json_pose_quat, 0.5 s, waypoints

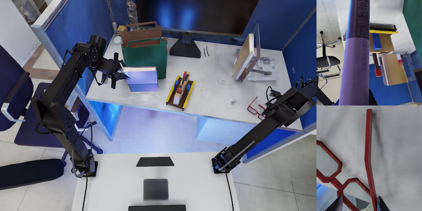R 243 -587 41, 3 34 -94, -9 -93 -34, 36. L 357 109 231, 11 -71 -69, 98 -3 19, 19. Camera -164 0 858, 50 -2 -86, -3 -100 1
{"right": {"position": [0.243, -0.587, 0.041], "rotation": [0.174, -0.983, 0.048, -0.005], "gripper": 0.036}, "left": {"position": [0.357, 0.109, 0.231], "rotation": [0.328, 0.684, 0.616, -0.213], "gripper": 0.019}}

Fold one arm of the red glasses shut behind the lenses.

{"right": {"position": [0.243, -0.581, 0.039], "rotation": [0.171, -0.984, 0.048, -0.003], "gripper": 0.020}, "left": {"position": [0.357, 0.109, 0.230], "rotation": [0.330, 0.684, 0.615, -0.212], "gripper": 0.000}}
